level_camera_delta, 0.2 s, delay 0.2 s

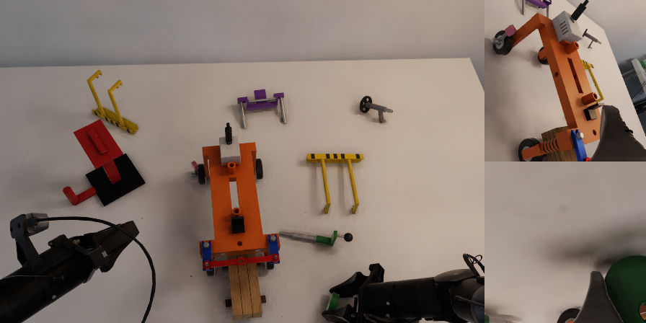R 163 789 202, -66 74 13, -41 -20 -89, 41. L -171 582 251, 65 33 69, 62 -75 -23, 33. Camera 813, 0 84 54, 100 0 0

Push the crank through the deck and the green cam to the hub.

R499478500504497500459 L542470501500515494501
